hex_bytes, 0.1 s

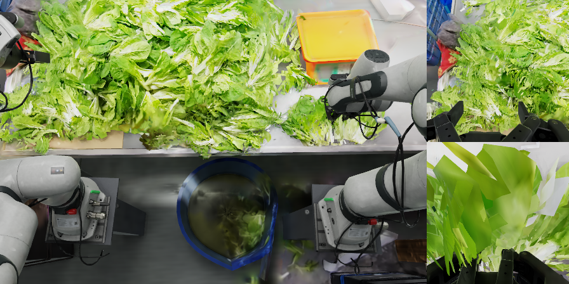R 470 1149 453, 0 98 -19, 100 0 3, 31. L -523 814 515, 3 89 45, 100 -1 -5, 89. Camera 1193, 0 95 31, 100 0 0

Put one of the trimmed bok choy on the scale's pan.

82B7F16C08167E9842A99800800800800800800000
